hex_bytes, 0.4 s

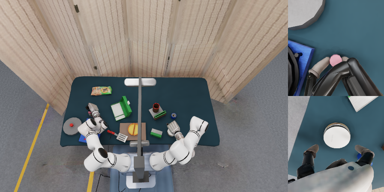R 262 1334 426, 25 96 15, -54 1 84, 87, tips 13 77 141, 6 153 151, -8 78 94, -25 81 77, -43 76 77. L -482 1370 601, -35 94 -6, -15 1 99, 24, tips 19 95 117, 44 116 141, 34 76 79, 51 74 70, 61 80 51. Camera 1396, 1 87 49, 100 -1 0

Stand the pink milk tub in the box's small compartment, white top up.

8008008008008008001B68008008008008008008008008008008008008008008005D977F6F481621683FFFF800800800800800800800800800800800800800800800
